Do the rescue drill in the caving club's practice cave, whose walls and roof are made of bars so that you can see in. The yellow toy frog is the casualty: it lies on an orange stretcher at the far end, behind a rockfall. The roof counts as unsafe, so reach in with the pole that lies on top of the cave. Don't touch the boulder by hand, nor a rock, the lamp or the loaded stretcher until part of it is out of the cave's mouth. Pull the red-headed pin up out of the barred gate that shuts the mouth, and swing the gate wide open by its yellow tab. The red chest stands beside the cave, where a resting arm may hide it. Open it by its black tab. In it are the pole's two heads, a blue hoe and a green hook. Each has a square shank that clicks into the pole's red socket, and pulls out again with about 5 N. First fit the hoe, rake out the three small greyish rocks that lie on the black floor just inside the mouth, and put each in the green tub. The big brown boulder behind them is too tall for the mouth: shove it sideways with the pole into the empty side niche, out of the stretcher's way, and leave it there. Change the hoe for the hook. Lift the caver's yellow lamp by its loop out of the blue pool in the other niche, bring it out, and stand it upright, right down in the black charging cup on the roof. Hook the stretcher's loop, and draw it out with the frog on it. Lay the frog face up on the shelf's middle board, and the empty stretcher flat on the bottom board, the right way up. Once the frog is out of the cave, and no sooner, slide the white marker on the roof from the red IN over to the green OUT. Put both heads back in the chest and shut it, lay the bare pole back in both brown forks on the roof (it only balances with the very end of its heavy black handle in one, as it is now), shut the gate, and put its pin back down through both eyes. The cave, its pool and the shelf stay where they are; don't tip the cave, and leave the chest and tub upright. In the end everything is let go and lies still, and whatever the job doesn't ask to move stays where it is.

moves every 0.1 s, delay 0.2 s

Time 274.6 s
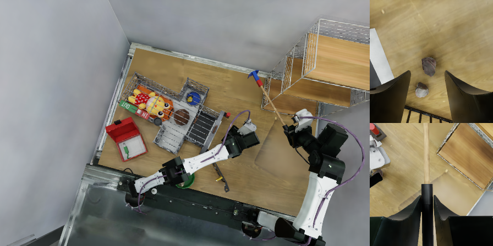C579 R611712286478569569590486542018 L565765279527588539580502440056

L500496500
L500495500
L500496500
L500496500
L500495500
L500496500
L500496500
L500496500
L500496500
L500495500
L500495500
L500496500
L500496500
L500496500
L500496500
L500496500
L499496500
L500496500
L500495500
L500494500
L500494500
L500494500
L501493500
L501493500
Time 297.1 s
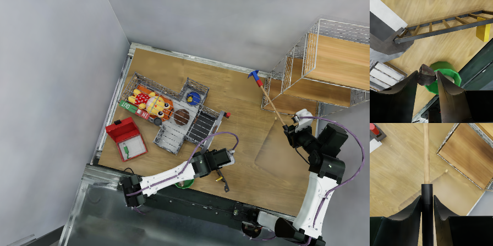C579 R611712286478569569589486542018 L523748251526596508526501404030

L476506478501516494490
L473508477500516495490
L474509477500516495490
L473510478500515496490
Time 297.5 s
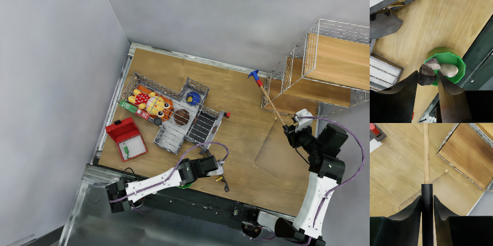C579 R611712286478569569589486542018 L512751245528596504512501401030

L482506482500512496490
L487505485500510496490
L489505487499509496490
L487507487499508497490
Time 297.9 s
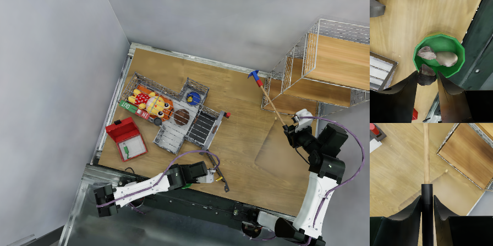C579 R611712286478569569589486542018 L504753240529596501501501400030

L488505488499507497490
L492504489499506497490
L494504489499505497490
L494505490499505497490
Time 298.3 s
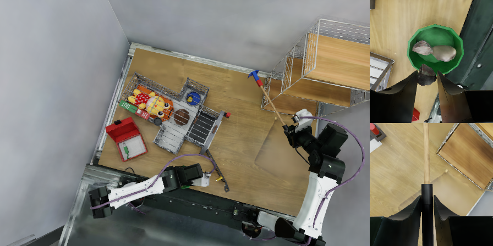C579 R611712286478569569589486542018 L499755238530595500495501400030

L493504490499505497490
L494503490499505497490
L496503491499504497490
L498503492499504498490
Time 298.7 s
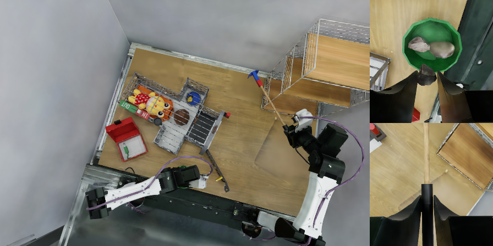C579 R611712286478569569589486542018 L496756236530595499492502400030

L499503493498503498490
L501502494498502498490
L501502494498502498490
L501502495
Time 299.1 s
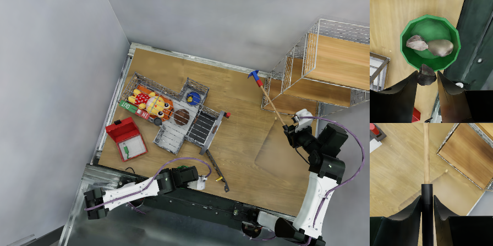C579 R611712286478569569589486542018 L495756236530595499490502400030

L501502495
L500502495
L500502495
L500502495
L500502495
L500502495
L501502495
L502500497
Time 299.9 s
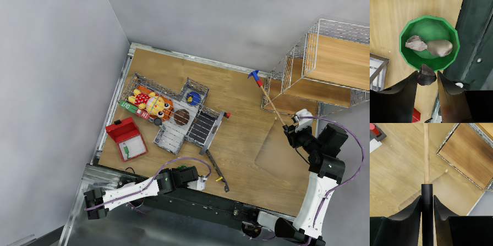C579 R611712286478569569589486542018 L495756235531595498490501401030

L502500498
L502500499
hold
hold
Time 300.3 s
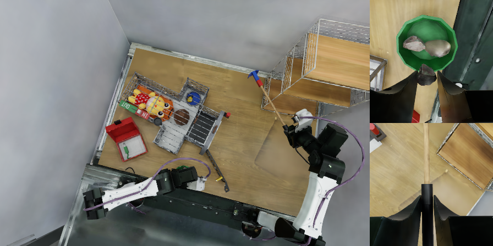C579 R611712286478569569589486542018 L495756235532595497489500401030

R493498495504493499490 L509501500501500499490
R487496491508486496490 L517501500501499498490
R479498482510479495490 L525503499
R472495476513475494490 L531504500501498499490
R468491475515473493490 L536502501502497497490
R466491477515473493490 L541499503502497495490
R464493482514473494490 L534505504503496495490
